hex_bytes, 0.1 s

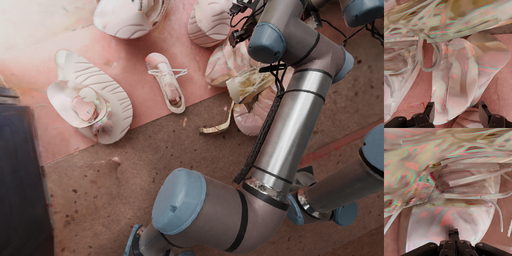R 419 661 314, -31 91 -26, -90 -38 -23, 0. L 262 588 254, 2 100 0, -95 2 -32, 64. Camera 795, 12 98 -12, 99 -12 0

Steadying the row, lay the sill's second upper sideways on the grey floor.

7FE7FB80E800800800FFE8128098608087FF7F8446
